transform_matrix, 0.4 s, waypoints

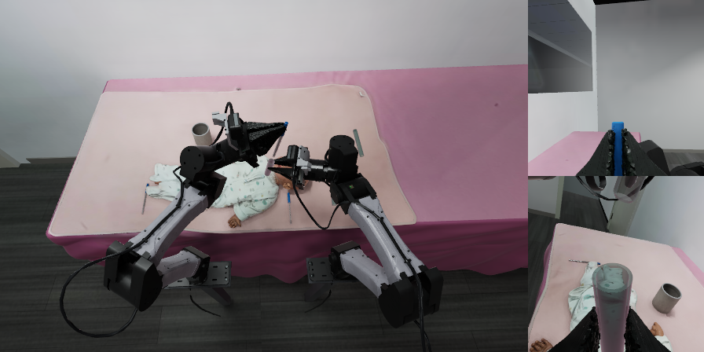R 218 -16 307, 26 95 -15, 94 -20 29, 18. L 201 -25 482, 11 -88 46, -99 -13 -2, 7. Camera -186 21 941, 51 -2 -86, -4 -100 0
right matrix: -0.241 0.936 0.255 0.218 0.216 -0.204 0.955 -0.016 0.946 0.285 -0.153 0.307; gripper: 0.018
left matrix: -0.079 -0.991 0.107 0.201 0.452 -0.131 -0.882 -0.025 0.888 -0.021 0.459 0.482; gripper: 0.007

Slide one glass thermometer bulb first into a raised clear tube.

right matrix: -0.228 0.938 0.260 0.219 0.221 -0.210 0.952 -0.016 0.948 0.275 -0.160 0.305; gripper: 0.011
left matrix: -0.087 -0.990 0.111 0.201 0.450 -0.139 -0.882 -0.026 0.889 -0.027 0.458 0.483; gripper: 0.001
